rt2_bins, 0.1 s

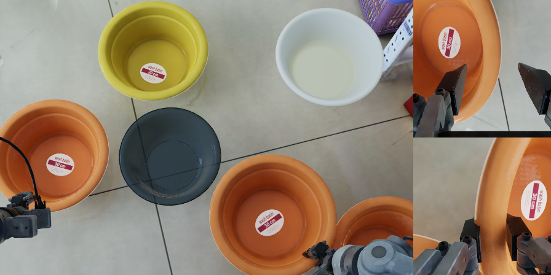R 207 -234 143, 18 29 -94, 71 62 33, 22. L 346 400 158, 33 -13 -94, -94 0 -33, 55. Camera 92 10 1440, 31 -1 -95, -4 -100 0

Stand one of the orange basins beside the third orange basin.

0 124 128 125 128 128 134 255 128 128 128 128 128 128 117
